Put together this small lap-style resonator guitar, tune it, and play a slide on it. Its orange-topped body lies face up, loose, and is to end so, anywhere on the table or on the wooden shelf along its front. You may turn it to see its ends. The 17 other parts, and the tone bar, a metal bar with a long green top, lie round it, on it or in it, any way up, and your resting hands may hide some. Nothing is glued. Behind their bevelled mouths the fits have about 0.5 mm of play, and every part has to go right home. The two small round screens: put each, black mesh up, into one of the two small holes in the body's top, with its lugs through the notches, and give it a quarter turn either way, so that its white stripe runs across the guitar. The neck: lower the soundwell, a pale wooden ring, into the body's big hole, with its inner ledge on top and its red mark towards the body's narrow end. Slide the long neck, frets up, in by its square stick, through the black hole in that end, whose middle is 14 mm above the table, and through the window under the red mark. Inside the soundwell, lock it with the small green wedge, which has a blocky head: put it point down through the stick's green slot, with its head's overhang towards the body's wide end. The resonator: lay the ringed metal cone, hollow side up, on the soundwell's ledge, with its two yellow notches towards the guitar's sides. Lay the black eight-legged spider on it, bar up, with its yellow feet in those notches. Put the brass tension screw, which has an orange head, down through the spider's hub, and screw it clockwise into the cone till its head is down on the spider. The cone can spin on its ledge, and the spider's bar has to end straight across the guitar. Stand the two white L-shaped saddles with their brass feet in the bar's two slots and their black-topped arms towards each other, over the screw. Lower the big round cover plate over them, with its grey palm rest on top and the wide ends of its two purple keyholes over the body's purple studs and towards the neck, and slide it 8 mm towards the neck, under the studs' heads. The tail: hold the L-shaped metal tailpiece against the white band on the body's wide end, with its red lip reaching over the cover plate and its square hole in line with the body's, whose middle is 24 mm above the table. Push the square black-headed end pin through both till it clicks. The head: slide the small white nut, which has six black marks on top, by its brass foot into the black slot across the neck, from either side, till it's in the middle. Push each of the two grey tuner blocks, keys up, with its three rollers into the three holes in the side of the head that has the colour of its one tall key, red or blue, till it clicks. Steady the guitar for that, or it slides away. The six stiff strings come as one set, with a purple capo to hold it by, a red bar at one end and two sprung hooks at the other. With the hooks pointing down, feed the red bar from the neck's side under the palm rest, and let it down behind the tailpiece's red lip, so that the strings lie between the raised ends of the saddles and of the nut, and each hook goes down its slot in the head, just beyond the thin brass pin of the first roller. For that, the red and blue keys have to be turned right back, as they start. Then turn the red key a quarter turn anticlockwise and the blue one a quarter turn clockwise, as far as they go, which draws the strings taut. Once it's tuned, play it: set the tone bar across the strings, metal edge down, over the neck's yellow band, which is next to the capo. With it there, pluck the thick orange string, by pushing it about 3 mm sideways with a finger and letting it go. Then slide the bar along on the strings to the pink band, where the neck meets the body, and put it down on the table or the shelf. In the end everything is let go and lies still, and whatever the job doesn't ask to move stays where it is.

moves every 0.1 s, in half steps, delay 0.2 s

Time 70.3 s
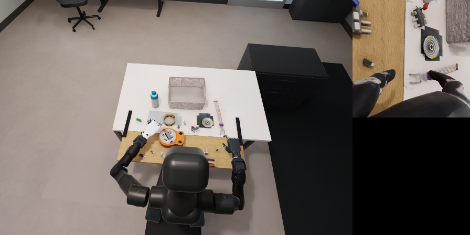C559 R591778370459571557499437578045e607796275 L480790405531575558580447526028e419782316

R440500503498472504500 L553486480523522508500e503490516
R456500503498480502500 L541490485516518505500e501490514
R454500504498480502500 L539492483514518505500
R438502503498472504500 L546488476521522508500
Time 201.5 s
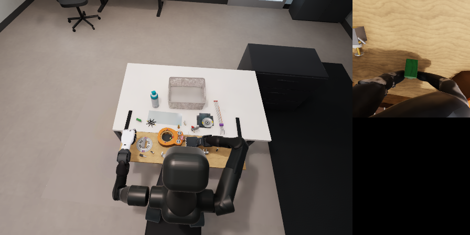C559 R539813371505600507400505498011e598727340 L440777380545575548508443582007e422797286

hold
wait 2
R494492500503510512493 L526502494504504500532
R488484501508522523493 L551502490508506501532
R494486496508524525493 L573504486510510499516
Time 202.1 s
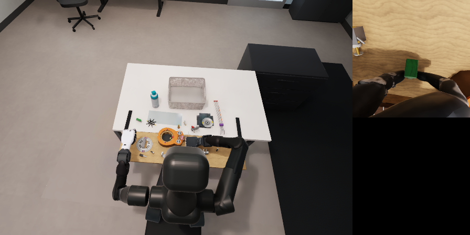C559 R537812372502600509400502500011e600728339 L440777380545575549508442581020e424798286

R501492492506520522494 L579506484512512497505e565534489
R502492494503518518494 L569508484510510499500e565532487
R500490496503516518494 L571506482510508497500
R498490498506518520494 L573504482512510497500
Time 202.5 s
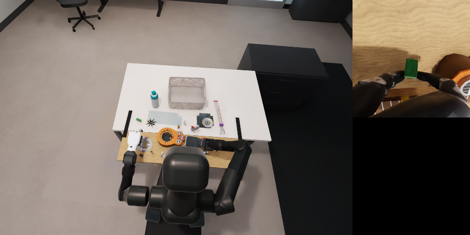C559 R535809372488598516402486514011e605731336 L454778378547571551514436576033e432803285

R498492496505518518494 L577506482512512497500
R498494494505518518494e534548471 L577508482510510497500
R498492494506518520494e535556467 L579506482510510497500
R502494494504520520494 L579506482510510497500
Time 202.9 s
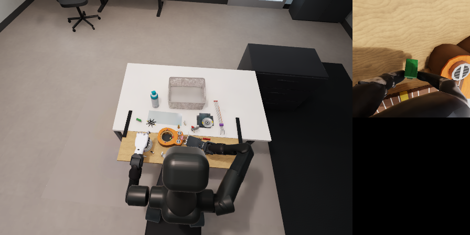C559 R533805372478595523407473524011e609737333 L467779375550567555518430569033e443807282

R504498494503518518494 L577506482510510497500
R498494496505518518494 L577508482510510497500
R496492496505516518494e523570458 L575508482510510497500
R497496492503518518494e524590444 L575510482510510497500
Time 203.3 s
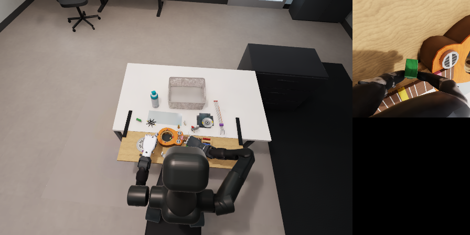C559 R532802373469590532415459533011e614746327 L482779372554562557522424561033e452809278

R501500492502520520494 L577510482510510497500
R499504488500518520494 L577510482508510497500
R497502492504520520494 L577510482508510499500
R491498491504520522494e484602431 L577508482510512499500
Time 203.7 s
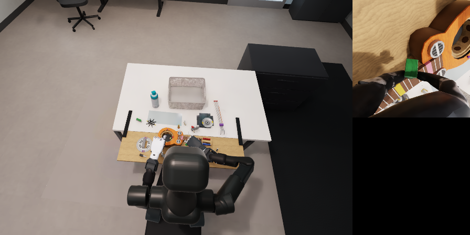C559 R532799373463584540425448540011e616761318 L496780369557557559525419554033e461810275

R489504487500516522494 L567508485508510497500
R489502487502518524494 L565510487508508497500
R489494493506522524494e456596427 L565508489508508497500
R491500491502516520494e459576439 L546508492504506498500
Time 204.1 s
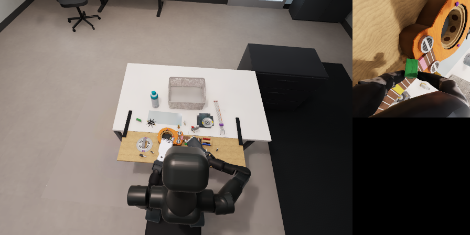C559 R530796374458575551438435545011e613777308 L509781367561553560528416545033e467810273

R487504489500516522494 L533512505
R490494495504520522494 L527516516e502500520
R490494495503516518494e448556448 L521514514e494500521
R490494495504518522494e437558443 L512500505
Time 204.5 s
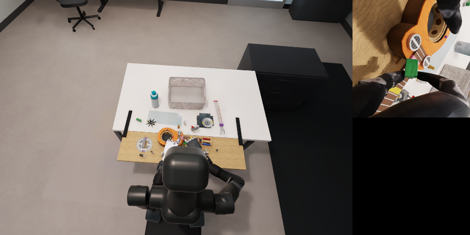C559 R529794374455566560454426549011e604790298 L517784367562552559528415545033e471810273

R490492495506522526494
R487500493501514518494
R490502495501514516494
R496492500505518518494e428536450
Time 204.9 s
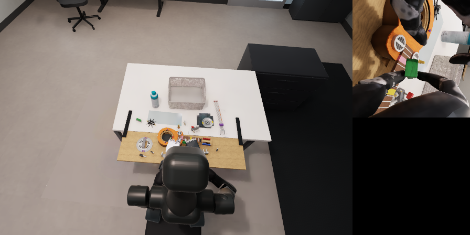C559 R526792372453557567471418550011e593799289 L519785368563551558529415544033e471810275

R492494499504516520494e420534448 Le483500507
R490498497502516520494 Le481502510
R490496499504518520494
R490494499506518520494e414518459
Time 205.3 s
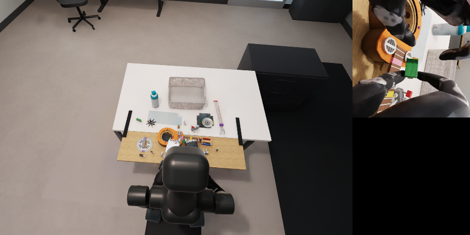C559 R526789373455549575486413548011e580805282 L518784368562551559529415544033e469810275

R494500498501510512494e439512469
R496508498496504506494
R500506498
R504506500
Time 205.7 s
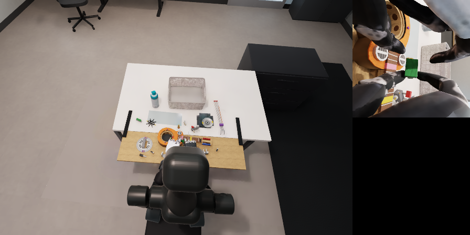C559 R524787373457542580498411546011e570807277 L518784368563551559529415543033e469810276

R504504500
R502504500
hold
hold
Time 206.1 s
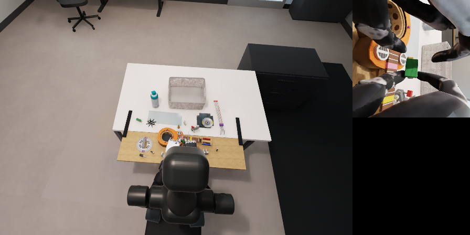C559 R525788373458542580498411546011e570807277 L518784368563551559529415543033e468810276

hold
hold
L506506502506504500500
L510510503510506501500
L512516505508508503500
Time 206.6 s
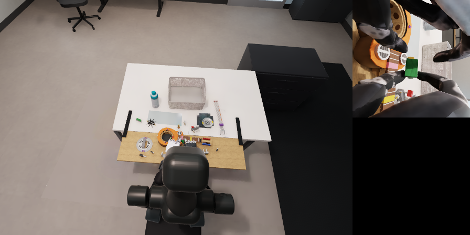C559 R525788373458543580498411546011e570807276 L519784368563549560528414542033e468810276

L508510503504506502500
L508508505
L511506507
L509506507
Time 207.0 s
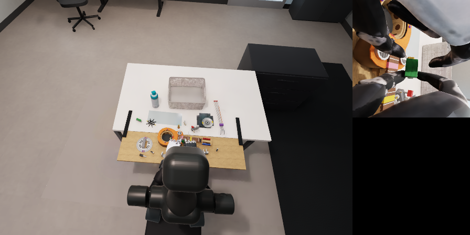C559 R525788373458543580498411546011e570807276 L520786369565548559530412538033e467810278

L506504506
L506504504
L506502502
L504500500
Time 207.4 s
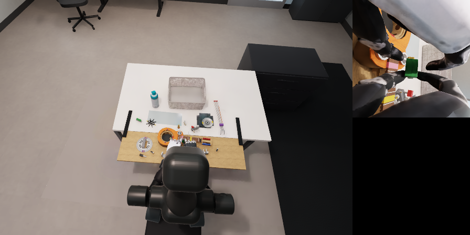C559 R525788373458543580498411546011e570807276 L521788370565548559531413538033e467810279

hold
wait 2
L502502500
L504502498
L504502498
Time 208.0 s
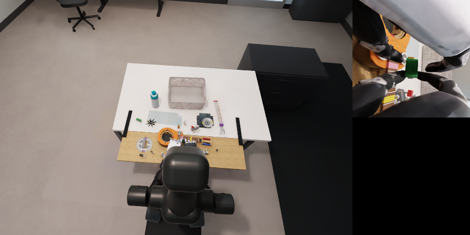C559 R525788373458543580498411546011e570807276 L521788370565548559531413537033e467810279

L502502498
hold
hold
L500502500498498500469
L500502500498498500469
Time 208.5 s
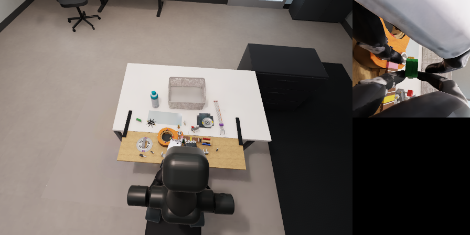C559 R525788373458543580498411546011e570807276 L522788370565548559531412537033e468810279

L502500500500500500492
L500500500500500500494
L500500500500500500494
L500500500500500500494
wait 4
R502500500500500500523
R502500500500500500523
R500500500500500500513
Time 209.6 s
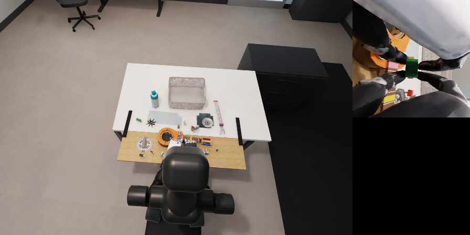C559 R525788373458543580498411546012e570807276 L522788370565548559530412538015e468810279

hold
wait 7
R505494490
R509490481
R510490479
